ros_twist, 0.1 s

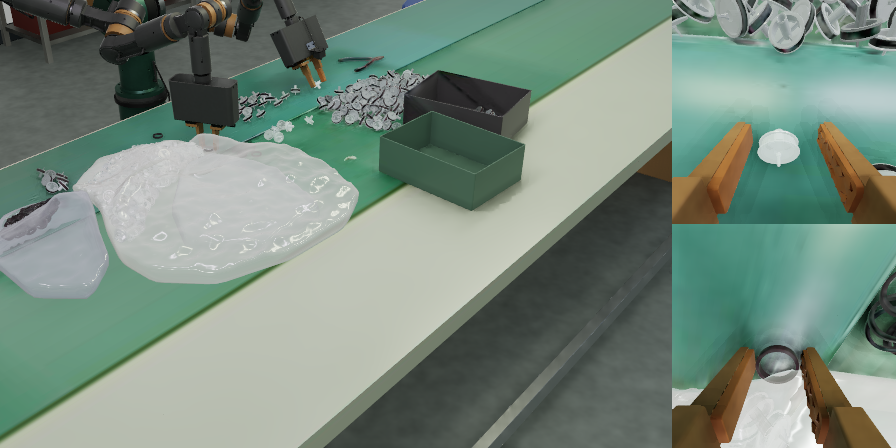R 536 -227 14, 1 0 -100, 93 38 1, 24. L 493 180 26, 50 3 -87, 6 -100 0, 35. Camera 1802 -1306 826, -55 65 -53, 77 64 0

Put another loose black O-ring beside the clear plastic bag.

right_twist: {linear: {x: -0.095, y: -0.004, z: 0.034}, angular: {x: 0.00, y: 0.02, z: 0.37}}
right_gripper: {position: 0.020}
left_twist: {linear: {x: 0.009, y: -0.014, z: 0.055}, angular: {x: -0.01, y: 0.03, z: 0.09}}
left_gripper: {position: 0.034}
